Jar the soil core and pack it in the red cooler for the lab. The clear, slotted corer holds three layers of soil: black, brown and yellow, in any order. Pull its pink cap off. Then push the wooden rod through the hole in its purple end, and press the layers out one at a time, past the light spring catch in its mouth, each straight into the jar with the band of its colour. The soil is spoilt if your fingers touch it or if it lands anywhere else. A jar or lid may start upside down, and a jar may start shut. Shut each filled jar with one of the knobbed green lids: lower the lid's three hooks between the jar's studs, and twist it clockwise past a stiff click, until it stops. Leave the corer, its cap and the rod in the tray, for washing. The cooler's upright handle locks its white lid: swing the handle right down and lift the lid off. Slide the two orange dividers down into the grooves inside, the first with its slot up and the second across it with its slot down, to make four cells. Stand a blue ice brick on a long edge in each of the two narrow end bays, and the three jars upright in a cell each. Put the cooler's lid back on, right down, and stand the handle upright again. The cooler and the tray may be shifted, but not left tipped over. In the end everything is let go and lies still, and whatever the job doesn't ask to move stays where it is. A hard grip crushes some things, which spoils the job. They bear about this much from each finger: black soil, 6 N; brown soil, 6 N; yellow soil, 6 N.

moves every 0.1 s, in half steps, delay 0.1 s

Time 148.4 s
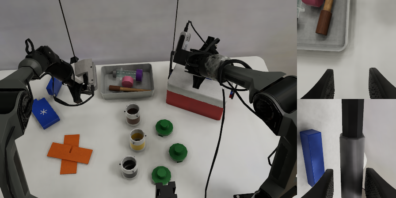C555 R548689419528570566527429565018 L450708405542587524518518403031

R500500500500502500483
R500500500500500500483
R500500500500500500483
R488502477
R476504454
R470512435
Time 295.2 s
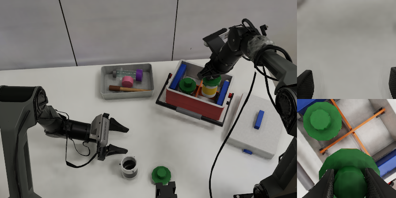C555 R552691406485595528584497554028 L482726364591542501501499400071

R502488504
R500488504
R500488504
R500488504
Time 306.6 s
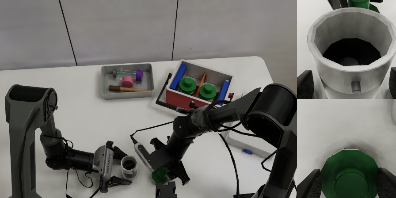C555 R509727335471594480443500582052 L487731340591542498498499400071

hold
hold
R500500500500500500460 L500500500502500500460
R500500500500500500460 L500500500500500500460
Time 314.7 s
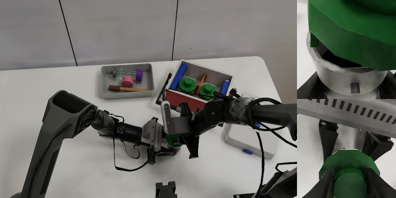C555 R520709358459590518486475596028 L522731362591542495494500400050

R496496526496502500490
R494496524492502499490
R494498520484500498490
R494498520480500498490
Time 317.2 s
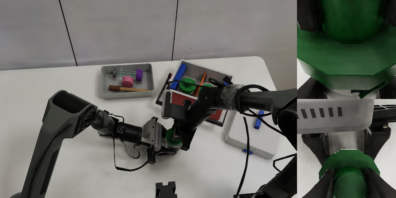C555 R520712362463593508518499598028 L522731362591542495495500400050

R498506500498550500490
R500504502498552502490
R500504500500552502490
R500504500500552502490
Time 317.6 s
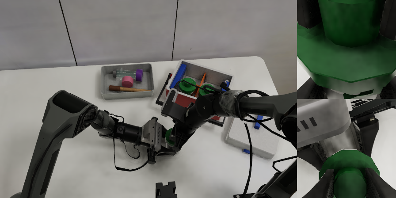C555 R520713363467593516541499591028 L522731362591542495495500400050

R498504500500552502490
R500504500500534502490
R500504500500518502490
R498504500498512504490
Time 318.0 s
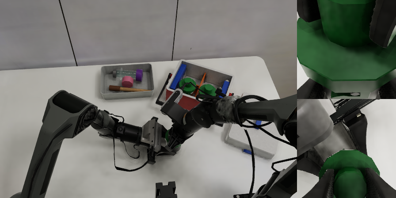C555 R520712363472593524558496581028 L522731362591541495494502400050

R498504500498512504490
R498504500498512504490
R500504500498512504490
R500504500496512504490
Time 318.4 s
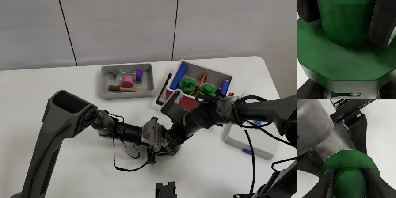C555 R520712363472593525558496581028 L522731362591541495494502400050

R500504500496512504490
R500504500498510504490 L500500500496498500523
R500504500498510504490 L500500500496498500523
R500504500498510504490 L500500498496500498518
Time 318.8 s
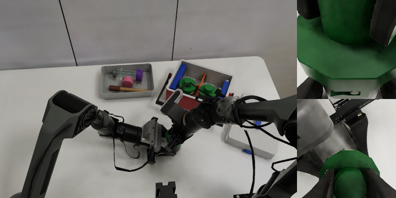C555 R520712363471593525561498579028 L521734362589545495495500400069

R500504500 L508480501501502492500
R500504500 L506482503501500492500
R500504498 L506482503501500494500
L506484503501502494500
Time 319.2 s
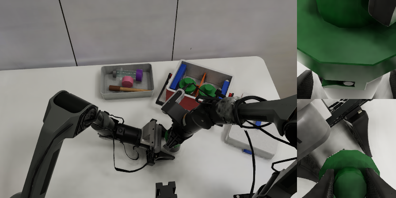C555 R519713363471592525563499578027 L521733362589544495495499400071

L485476505
L463468507
R502474500 L451466505
R502444498 L449466507
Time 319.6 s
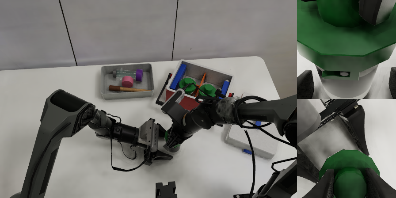C555 R520713363471592525563499577027 L517731362590543494494498400071

R502430498 L459470504
R498408502 L478478502
R496398504 L492486499
R498392502 L500490500
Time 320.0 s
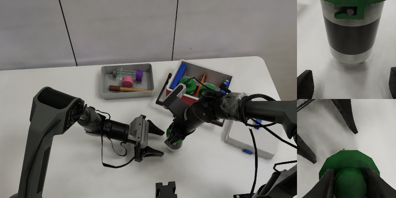C555 R520703362473593524564499577027 L512728363590543494494498400071

R498416502 L500490502
R504416504 L500490502
R507410511 L500490502
R509396513 L500490502
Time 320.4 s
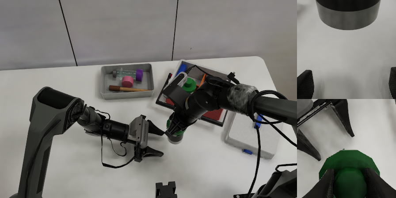C555 R520693363473593523564499577027 L512728363590543494494498400071

R509416513 L500494500
R525434531504504502490
R537446550504512500490
R548446565504518500490
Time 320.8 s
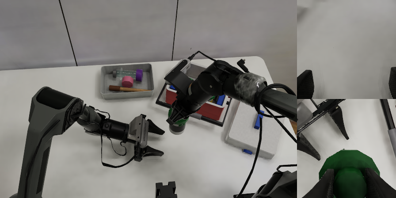C555 R522683366473593524566500576027 L512727363590542494494499400071

R534458547504512500490
R535474550504514498490
R541482558502516498490
R550484571502520498490
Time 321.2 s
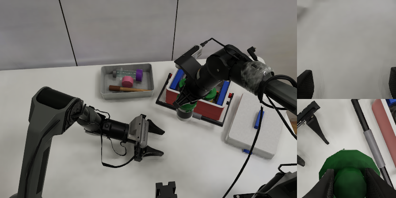C555 R529679377476593528574499567027 L512727362590542494494499400071

R539482556504514498490
R539482556504514500490
R542482562504516500490
R549480573504520498490
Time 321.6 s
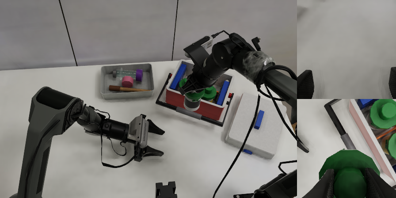C555 R535679387479593530581499558027 L512727362590542494494499400071

R537480556504514498490
R539480554504514498490
R545482560502518498490
R554480571502522498490
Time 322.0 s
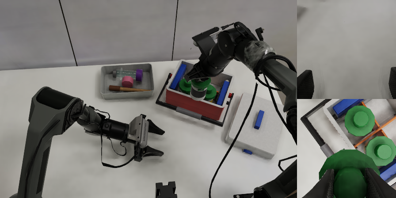C555 R541679397483593532587499549027 L512727362590542494494499400071

R541480554504516498490
R543480554504516498490
R547480561504518496490
R556478572504522496490
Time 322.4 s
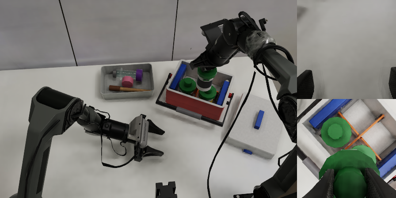C555 R547679405486593533591499541027 L512727362590542494494499400071

R545480554504518496490
R547486555502518496490
R547492559502518496490
R550494561504518496490
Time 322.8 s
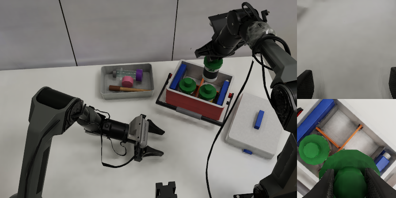C555 R554680417490593535596499529027 L512727362590542494494499400071

R542492546504514496490
R528502525504508496490
R515508511
R509510507
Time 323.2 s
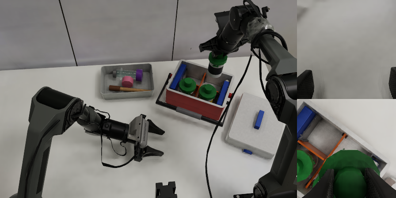C555 R558684422493594535597499523027 L512727362590542494494499400071

R509512507
R509508507506498499490
R509502509506498499490
R509498509506500497490
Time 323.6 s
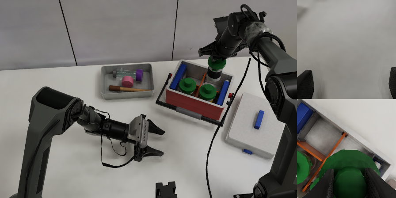C555 R558689422493594535597499522027 L512727362590542494494499400071

R507498507506498497490
R507498507
R507496507
R507490507
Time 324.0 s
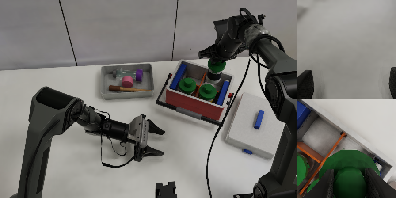C555 R558691422494594535597498522027 L512727362590542494494499400071

R507486507
R507482507
R507482507
R507482507
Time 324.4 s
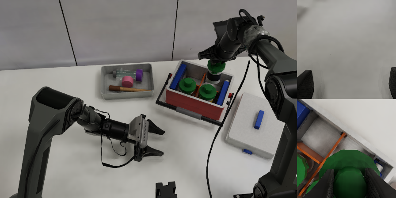C555 R558692422494593535597498522027 L512727362590542494494499400071

R507482507
R508482505
R506484505
R504484504
R502486504
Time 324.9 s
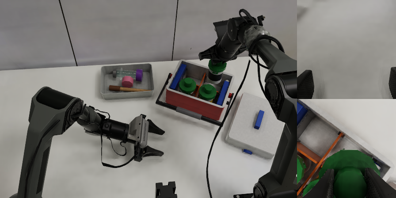C555 R559692423495593535597497523028 L512727362590542494494499400071

R500488504
R500492502
hold
hold
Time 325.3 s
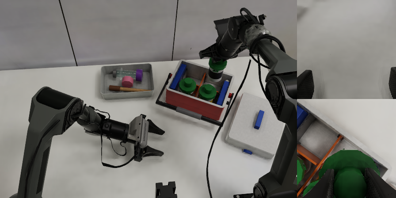C555 R559690423494593537597497523028 L512727362590542494494499400071

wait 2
R498530500
R498558502
R498554500
R500564498
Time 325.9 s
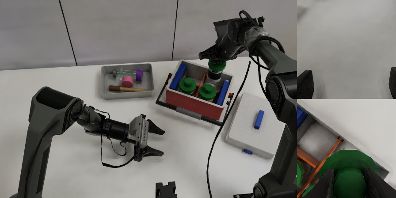C555 R559694424494592539597496523028 L512727362590542494494499400071

R500568498
R500572498496500502490
R500556498
R498550496
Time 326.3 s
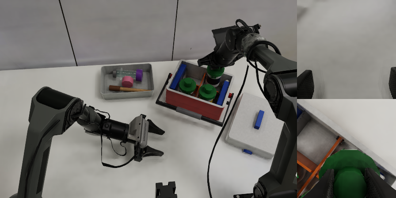C555 R559701424494592539597496524028 L512727362590542494494499400071

R496546496
R496546496
R497546494
R497542494
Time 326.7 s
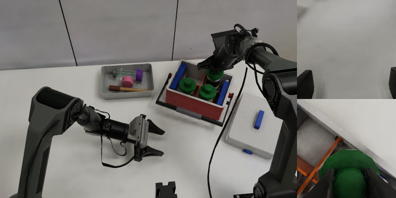C555 R559705424494592539597496524028 L512727362590542494494499400071

R497540494
R499540494
R499540492
R497534492
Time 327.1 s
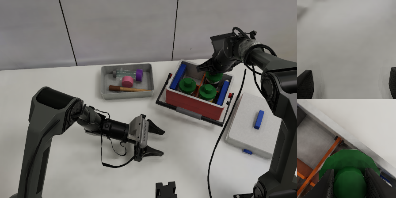C555 R559708425494592539597496524028 L512727362590542494494499400071

R497528492
R497524492
R497522492
R497522492
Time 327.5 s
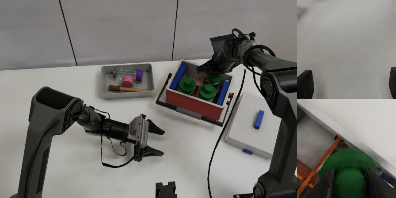C555 R559709425494592539597496524028 L512727362590542494494499400071

R499520492
R499512494
R498504498
R500504496
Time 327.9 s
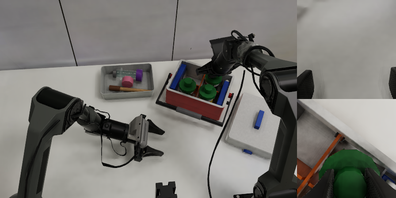C555 R559711424494592538597497524028 L512727362590542494494499400071

R500504496
R500504496
R500504496
R500504498
R500504498
R500504498
R500504498
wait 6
R500500498500500500514
R500498498500500500514
R503468484500500500511
R506428478
